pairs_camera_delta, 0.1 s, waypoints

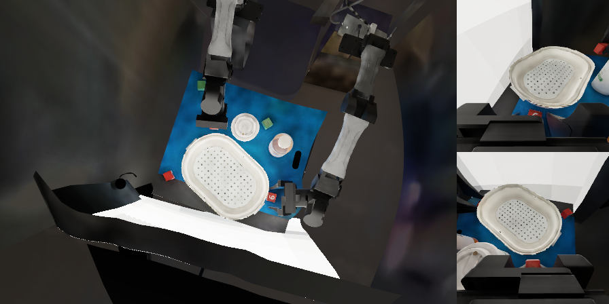R -45 -96 1437, -6 73 68, -100 -9 1, 25. L 146 155 1474, -90 4 44, 0 -99 10, 60. Camera 1505, 0 -11 -99

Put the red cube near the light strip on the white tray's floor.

R: position x=+10 y=+92 z=-1 rotation rx=+2.4 ry=+0.2 rz=-1.7 grip=-18 | L: position x=+0 y=+0 z=+3 rotation rx=+0.7 ry=+0.0 rz=-0.2 grip=-1
